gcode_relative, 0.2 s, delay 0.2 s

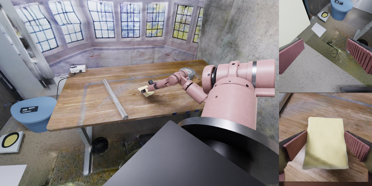R 554 -629 76, 70 -15 -70, -20 -98 0, 72. L 570 444 -11, 73 1 -69, 0 -100 -1, 81. Base. Head -45 41. Camera 40 -42 724, 53 -53 -66, -71 -71 0

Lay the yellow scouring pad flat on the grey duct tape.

T1 G91 G1 X3.1 Y-28.6 Z1.3 A-0.9 B0.6 C-3.4 S67.5
